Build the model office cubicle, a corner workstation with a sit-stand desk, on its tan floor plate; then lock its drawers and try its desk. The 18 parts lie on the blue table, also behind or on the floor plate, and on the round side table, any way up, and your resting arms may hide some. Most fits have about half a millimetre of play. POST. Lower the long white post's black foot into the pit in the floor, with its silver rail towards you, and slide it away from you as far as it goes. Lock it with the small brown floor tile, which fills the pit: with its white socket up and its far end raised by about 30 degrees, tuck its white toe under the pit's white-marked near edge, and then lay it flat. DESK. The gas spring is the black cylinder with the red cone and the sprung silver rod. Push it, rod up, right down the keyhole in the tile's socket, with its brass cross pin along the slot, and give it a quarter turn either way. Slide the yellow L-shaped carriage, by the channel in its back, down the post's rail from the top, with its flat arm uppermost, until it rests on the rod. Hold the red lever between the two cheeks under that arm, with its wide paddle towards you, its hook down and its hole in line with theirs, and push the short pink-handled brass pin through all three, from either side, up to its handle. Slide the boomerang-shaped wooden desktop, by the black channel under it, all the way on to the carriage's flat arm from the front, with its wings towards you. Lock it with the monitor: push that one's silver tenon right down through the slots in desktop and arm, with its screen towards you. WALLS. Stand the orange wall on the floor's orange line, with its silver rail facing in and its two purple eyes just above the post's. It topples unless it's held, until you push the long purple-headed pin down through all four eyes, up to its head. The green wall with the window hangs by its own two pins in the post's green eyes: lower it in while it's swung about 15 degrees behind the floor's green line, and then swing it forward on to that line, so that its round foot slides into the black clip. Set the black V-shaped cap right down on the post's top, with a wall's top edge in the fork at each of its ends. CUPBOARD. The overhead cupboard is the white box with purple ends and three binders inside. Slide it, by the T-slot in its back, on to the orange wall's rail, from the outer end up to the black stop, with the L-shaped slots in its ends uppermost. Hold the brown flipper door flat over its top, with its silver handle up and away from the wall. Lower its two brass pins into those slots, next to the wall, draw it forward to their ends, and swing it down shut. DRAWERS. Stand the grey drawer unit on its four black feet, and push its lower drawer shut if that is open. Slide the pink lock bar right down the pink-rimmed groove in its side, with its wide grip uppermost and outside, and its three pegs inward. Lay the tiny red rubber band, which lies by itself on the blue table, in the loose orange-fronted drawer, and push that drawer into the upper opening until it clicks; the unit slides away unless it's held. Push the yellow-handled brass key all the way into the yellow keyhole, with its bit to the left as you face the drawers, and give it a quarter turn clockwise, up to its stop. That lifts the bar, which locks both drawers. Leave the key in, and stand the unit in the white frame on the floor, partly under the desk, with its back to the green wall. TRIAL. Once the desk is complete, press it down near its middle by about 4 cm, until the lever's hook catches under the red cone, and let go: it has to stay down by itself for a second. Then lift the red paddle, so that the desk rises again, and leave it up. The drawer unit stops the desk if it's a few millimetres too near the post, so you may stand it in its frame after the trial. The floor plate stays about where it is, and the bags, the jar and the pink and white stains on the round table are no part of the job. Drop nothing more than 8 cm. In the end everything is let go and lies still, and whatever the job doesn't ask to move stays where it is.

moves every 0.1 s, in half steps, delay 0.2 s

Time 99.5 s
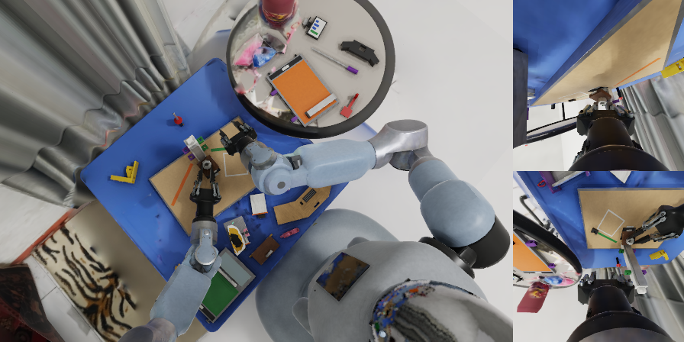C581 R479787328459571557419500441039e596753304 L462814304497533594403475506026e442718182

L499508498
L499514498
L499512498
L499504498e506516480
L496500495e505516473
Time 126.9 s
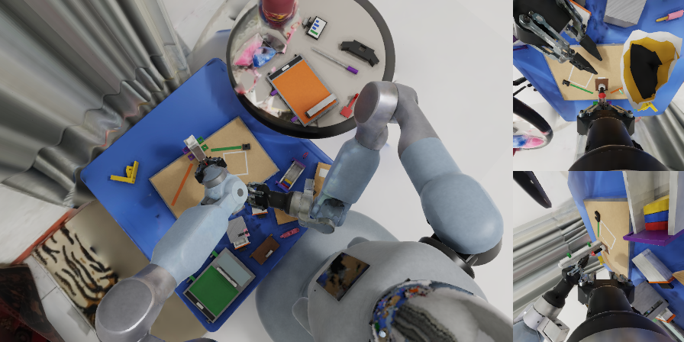C581 R480807284405521523506585447039e579728325 L460806306471586542417499444006e442691210

L498500501497500499496
L499500503495500498496
L499506503
L498510501
L500514500
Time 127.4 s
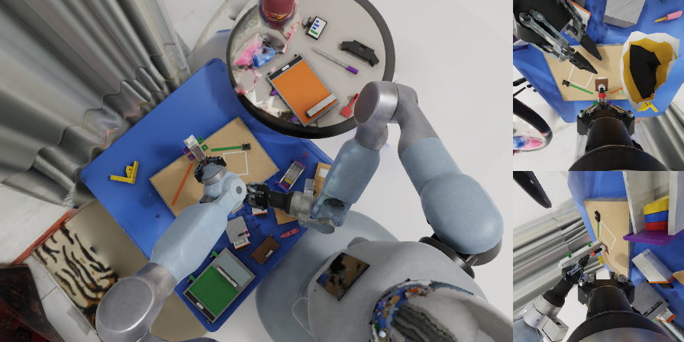C581 R480807284405521523506585447039e579728325 L460807306471587541417499444006e442691211

L500514500
L500514500
L498506501
Le499510494
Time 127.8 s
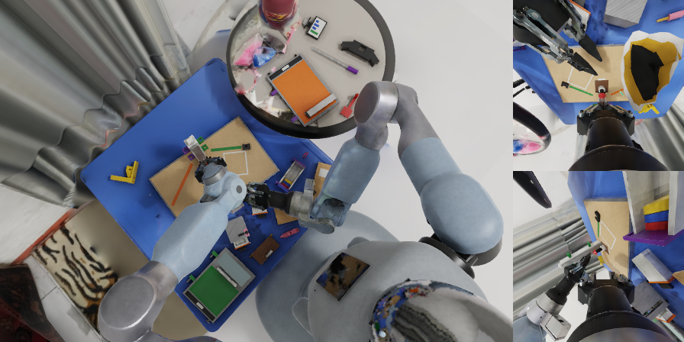C581 R480807284405521523506585447039e579728325 L460809306472587540417499444006e443693211

Le499508494
hold
hold
hold
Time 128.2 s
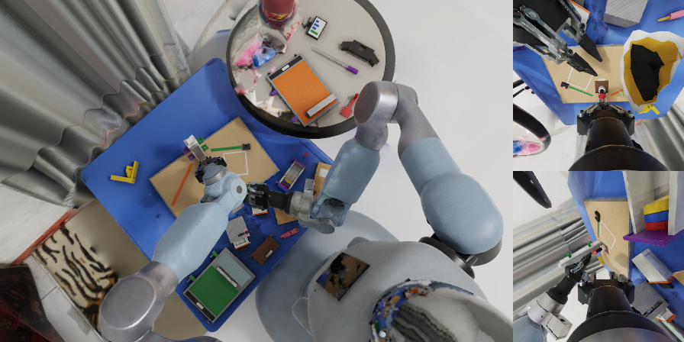C581 R480807284405521523506585447039e579728325 L460810306471587540417499444006e443694211

L501502502499516498496
L501502502497532495496
L498500501498536496496
L500498500500536500496
L500498500500536500496
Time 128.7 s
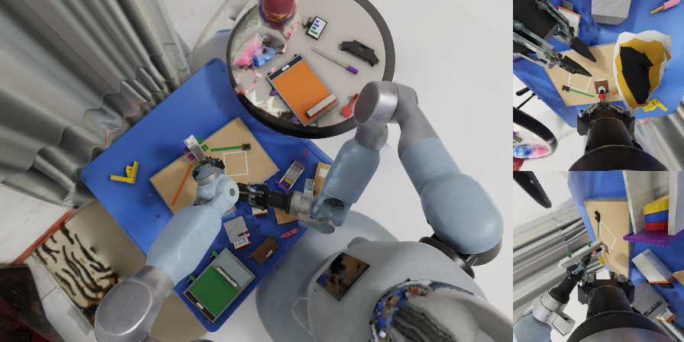C581 R480807284405521523506585447039e579728325 L460810307479588543410500457006e441691209

L500498500498536501496
L500500500498536501496
L500500500500536500496e494490487
L500500500500536500496e494492487
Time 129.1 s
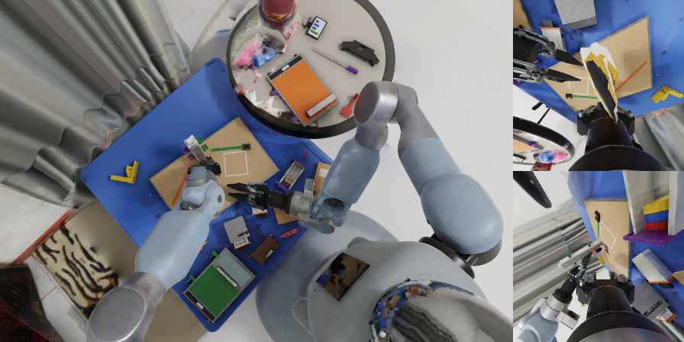C581 R480807284405521523506585447039e579728325 L461810307492588547401499483006e440687206

L500500500500534500496
L500498500500536500496
L500498500500536500496
L498500501500520500496
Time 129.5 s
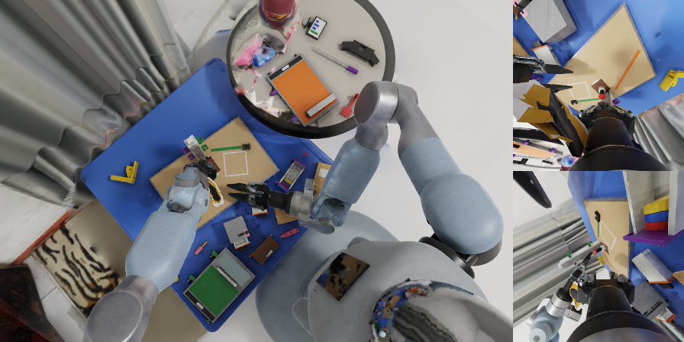C581 R480807284405521523506585447039e579728325 L462810307504588547401500510006e439685205

hold
hold
hold
L498500501500502500522
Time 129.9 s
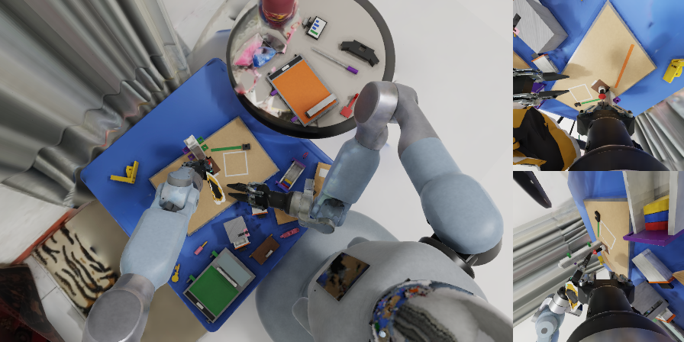C581 R480807284405521523506585447039e579728325 L462810307511588546402500522006e440683206

L498500501500502500522
L498498501501500502517
L500496504501500502505
L502496504
L500496504
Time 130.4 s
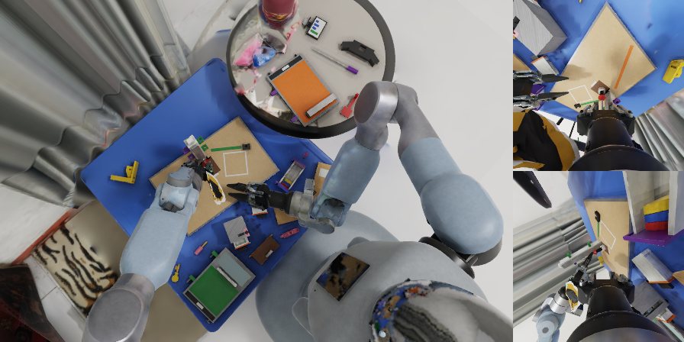C581 R480807284405521523506585447039e579728325 L462811306511588546403500523025e440683206

L500494504
L498496505502484499500
L496498506501466497500
L504498500499462498500
L505496502500464500500
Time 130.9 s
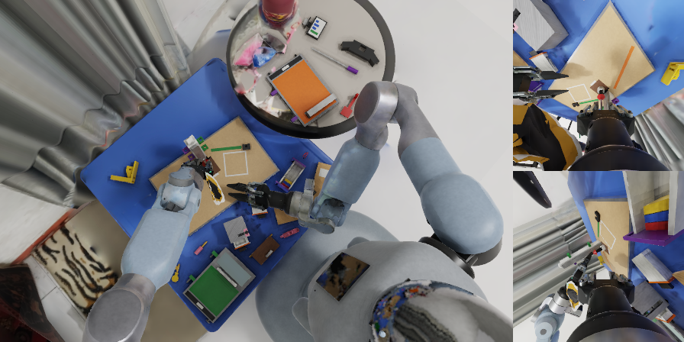C581 R480807284405521523506585447039e579728325 L461810307506588547401500514026e440684206

L508496503502466499500
L503498503502466499500
L503498501501464497500
L503496503502464499500e504536498
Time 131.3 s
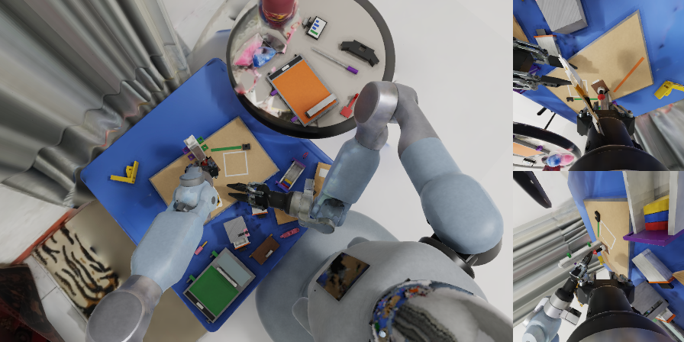C581 R480807284405521523506585447039e579728325 L460811306493588546401499487026e440688205

L507496506502466499500e505538502
L511498504501464497500
L504496505502464499500
L504496505502464499500
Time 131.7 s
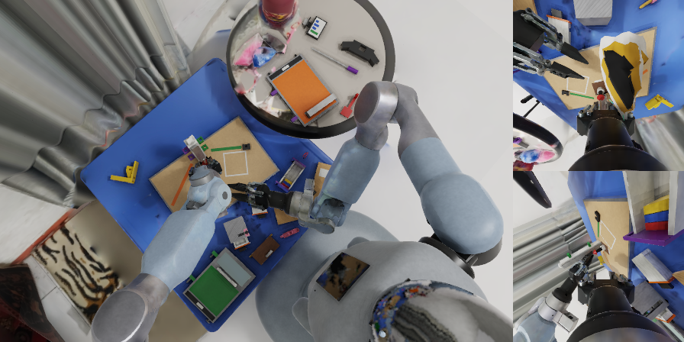C581 R480807284405521523506585447039e579728325 L460811306481588543408500461026e440695205

L503498503502480499500
L504496505
L497496503
L496496502
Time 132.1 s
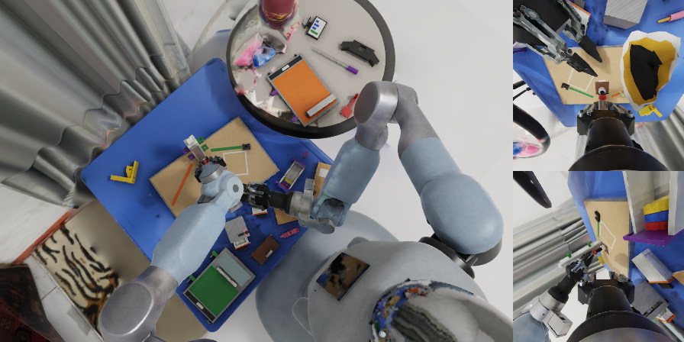C581 R480807284405521523506585447039e579728325 L461811306474588539417500445026e442699208

L496496502
L496496502
L496496502
L497496503
L499496503
hold
L499498503500500500475
L498498501500500500475
L498498501500500500484
hold
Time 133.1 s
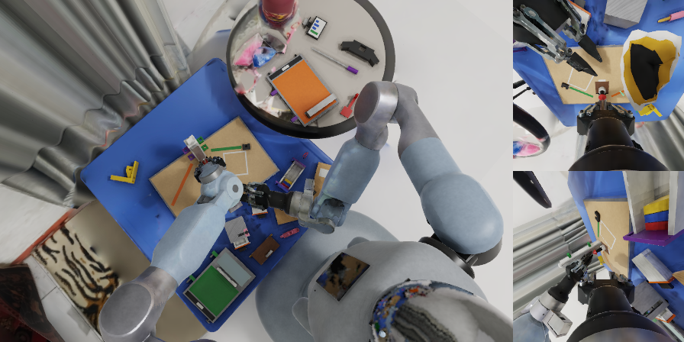C581 R480807284405521523506585447039e579728325 L460811306474588539417500445011e442698208

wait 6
L501502502500514500496
L501506502499530498496
L501504502499534498496
L500502500500534500496
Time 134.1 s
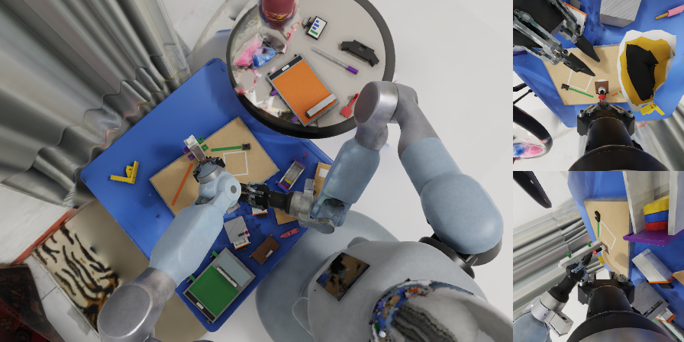C581 R480807284405521523506585447039e579728325 L460811307477588541413500451005e441697207

L502502499501534502496
L502502499500534500496
L502502499500534500496
L502502499500534500496e496490491
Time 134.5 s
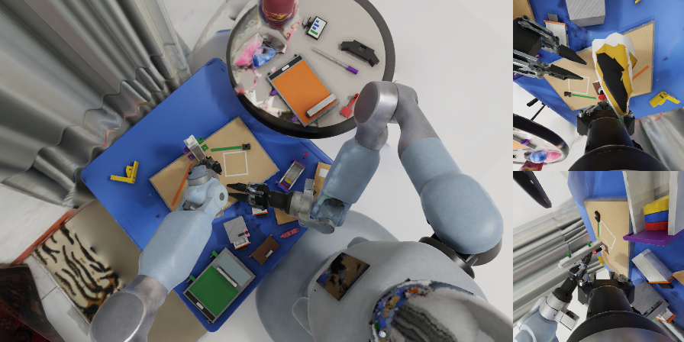C581 R480807284405521523506585447039e579728325 L461811307489588545403501475005e440693204

L502502499500534500496e497492493
L502502499500534500496
L502502499500534500496
L502502499498534501496
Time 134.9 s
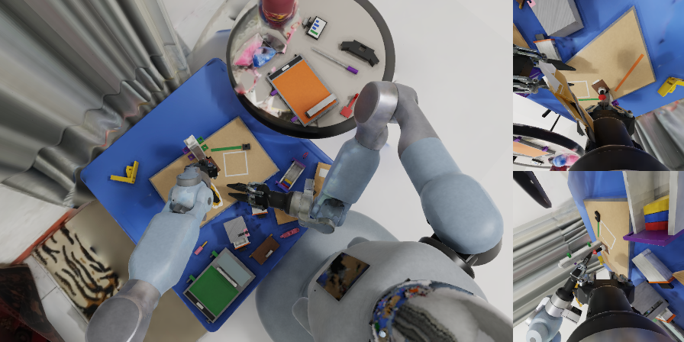C581 R480807284405521523506585447039e579728325 L461811307501588547400501500005e439690202

L500504500498520501496
hold
hold
hold
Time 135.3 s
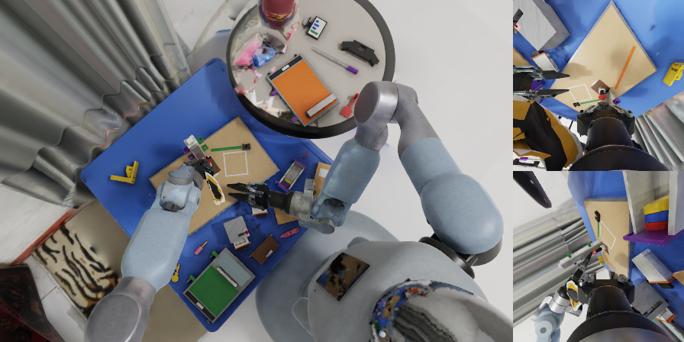C581 R480807284405521523506585447039e579728325 L462811307509589546402501518005e439687204

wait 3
L502502499500500500514
L502502499500500500509
L501502497500500500506
hold
hold
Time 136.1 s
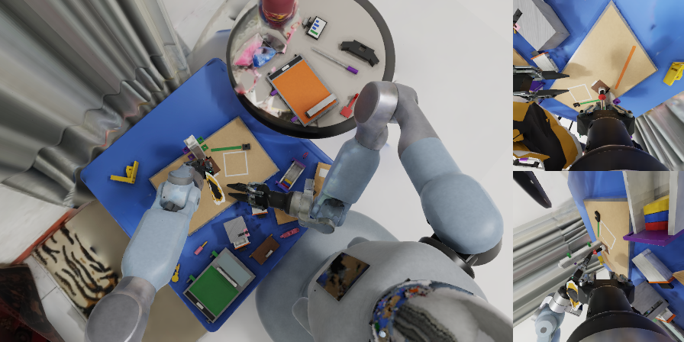C581 R480807284405521523506585447039e579727326 L462811307509588546402501519014e439687204

hold
R518488520 L499488494
R536474541503498501500 L498474486
R541474547 L496468486
R541474541 L496468486
R543470542e524444529 L498466486
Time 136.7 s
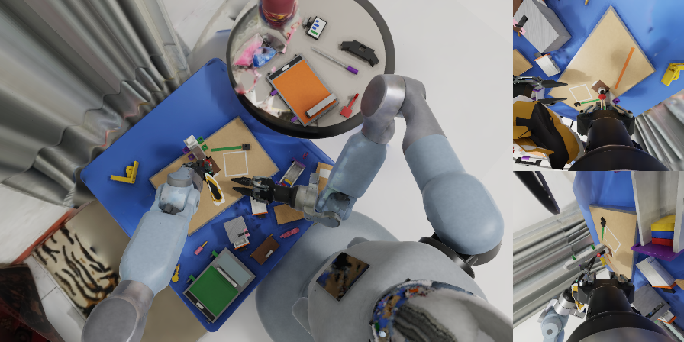C581 R483804288405521523506585448039e582724328 L462809305509588546402501519014e439686202

R542472543e516444526 L496468486
R539470542 L497462484
R544470544497502499500 L494456478500498500500
R541474541 L493458481
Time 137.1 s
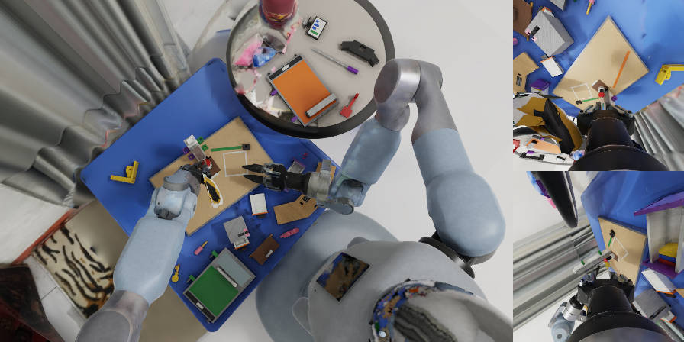C581 R492798298405521522506585448039e588714334 L461802302509588546402501519014e437681197

R523484520 L492464484503482503520
R506494504e486486504 L489468485506468504520
Re477492502 L491476484505468502514
L483484488505468502500
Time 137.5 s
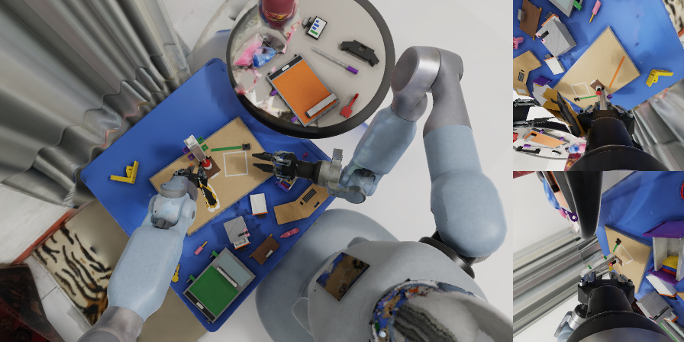C581 R499795305405521523506585447039e594707336 L457795298503588548400498509024e436678191

L473492490506466504500
L469498490506466504500
L461506492506466504500
L455512492506464504500
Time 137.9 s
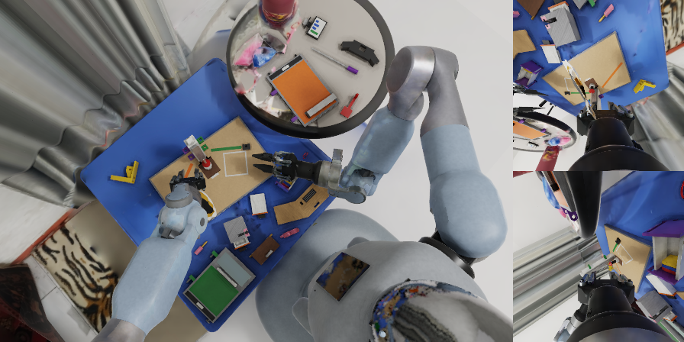C581 R499794304405521523506585447039e591706336 L452792296487586550402495483033e435680186

Re487496501 L449518495506464504500
Re485496500 L444522497506464504500
L440526499506464504500
L438528500506466504500
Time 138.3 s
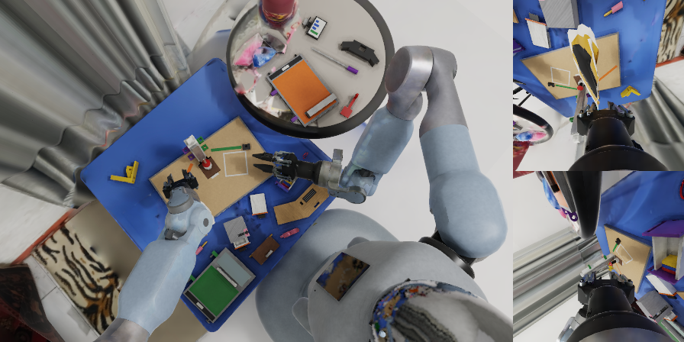C581 R499794304405521523506585447039e590706336 L441794295471583549410494458033e435685186

L436530499506466504500
L434532500506464504500e506548513
L461522500503478501500e505534506
L461524500503478501500
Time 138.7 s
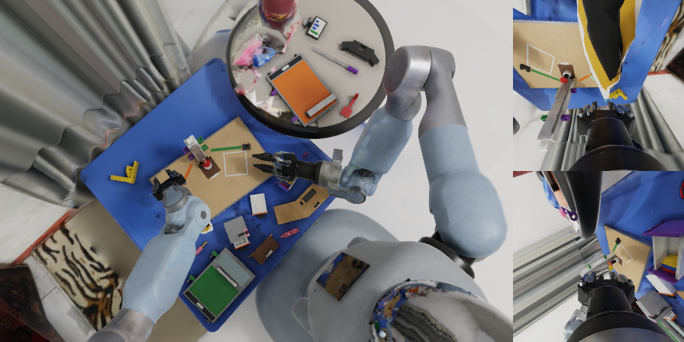C581 R499794304405521523506585447039e589705337 L430799295459580544421493438033e436691188

L444524502506470504500
L458520499503480503500
L457522498503478503500
L444526502506468504500
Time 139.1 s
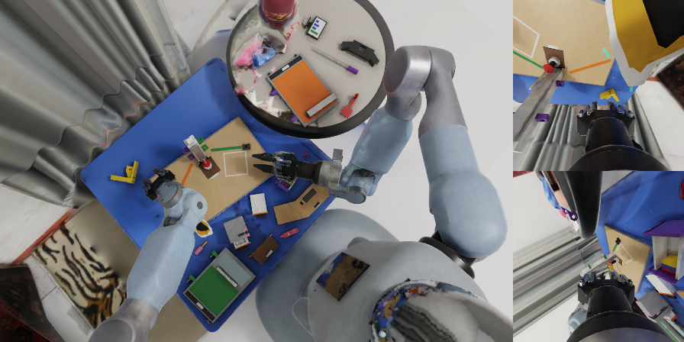C581 R499794304405521523506585447039e589705337 L419804294448577537436494423033e438698192

L461522502503480501500
L460522499503478501500
L449522499504470505500
L463518501503480503500
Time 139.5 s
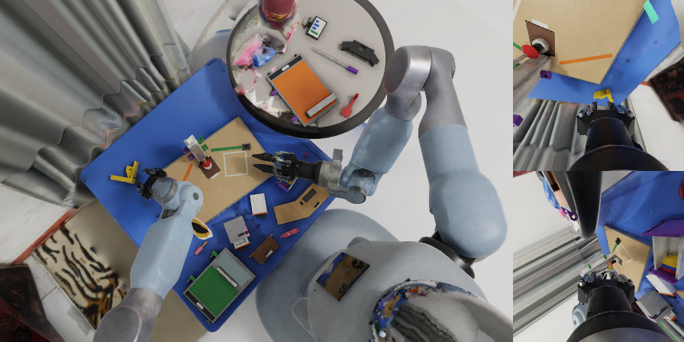C581 R499794304405521523506585447039e589705337 L410809294441575530450495414033e440703197

L469516499503482501500
L463514497503478503500
L470514501503480503500e518532520
L478510499503486501500e512524512
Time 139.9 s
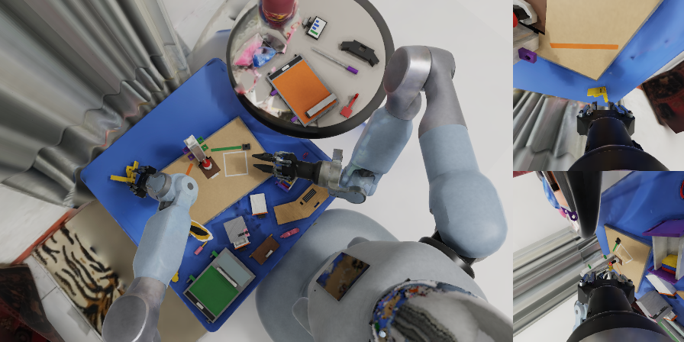C581 R499794304405521523506585447039e589705337 L402812294435573522464497407033e442708201

L479508498503486501500
L482506499503486501500
L487506501503488501500
L487506500501490502500
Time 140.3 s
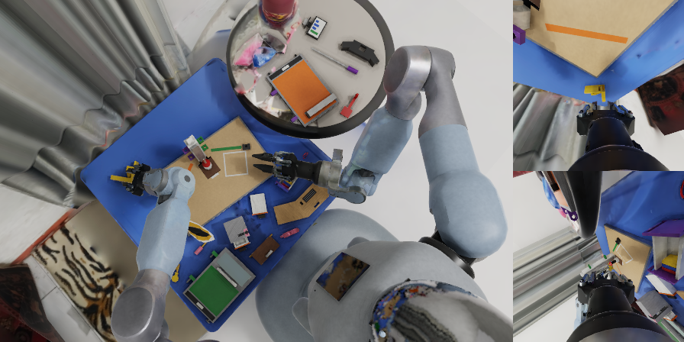C581 R499794304405521523506585447039e589705337 L397814294432572516475498403033e445712204

L488506499501490502500
L488504499503490501500
L488504499502490499500
L491504500500494500500
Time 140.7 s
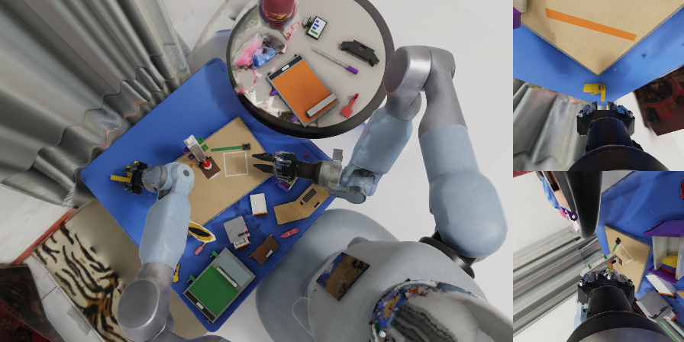C581 R499794304405521523506585447039e589705337 L395815294430571512482499402033e447714207

L496500500
hold
hold
hold
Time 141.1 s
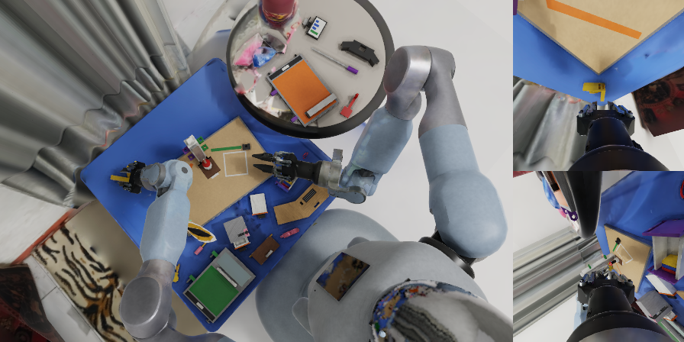C581 R499794304405521523506585447039e589705337 L394816294430570510485499401033e448715209

L487512501
L479522503
L479522498
L485518500
L486516502
L488514503
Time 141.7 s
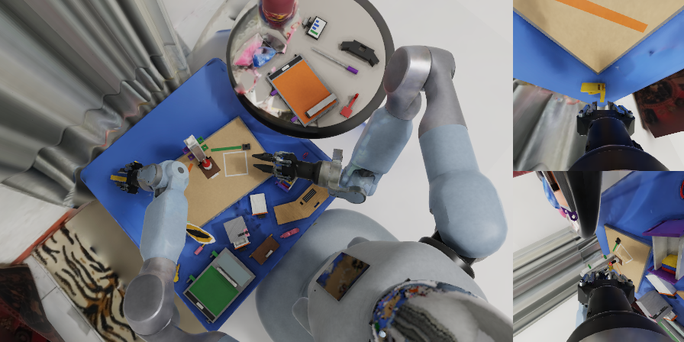C581 R499794304405521523506585447039e589705337 L390819294430570510485499401033e449717210

L490512502
L490512502
L494508501
L496508500
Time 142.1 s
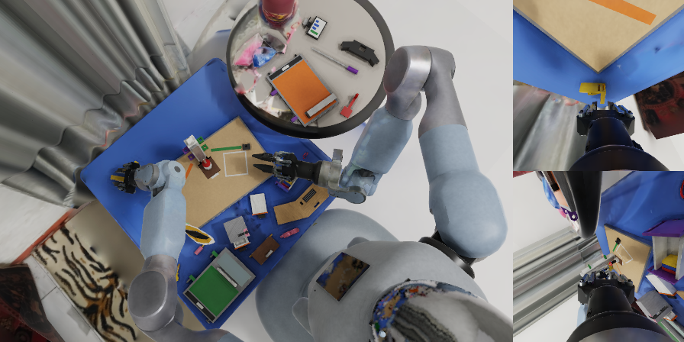C581 R499794304405521523506585447039e589705337 L388821294430570510485499401033e450718211

L495508503
L495510503
L496506502502500499468
L501502502502500499468e502510495
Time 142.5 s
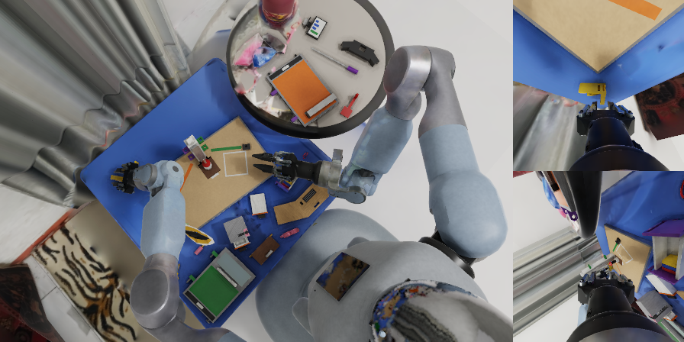C581 R499794304405521523506585447039e589705337 L386823295429570510485499401033e451720212

L503502501500500500478
L504504498500498500488
L500502500500500500488
L500502500500500500488
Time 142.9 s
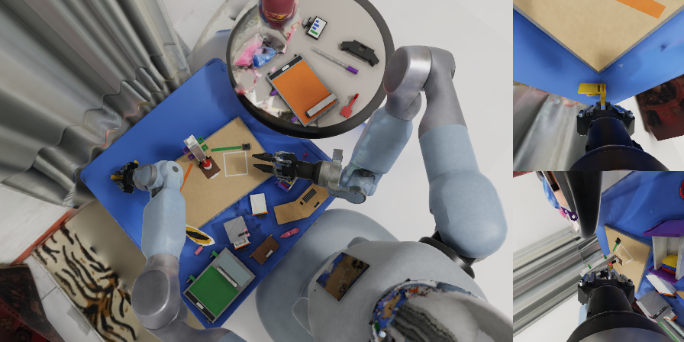C581 R499794304405521523506585447039e590705337 L386823295429570511485500401013e452721212

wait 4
R491464491494492487507 L500474500
R484430483487482475507 L502446499
R474392481486478478505 L511422504498504486490
R474386477486476478500e530326499 L523416507496508473490
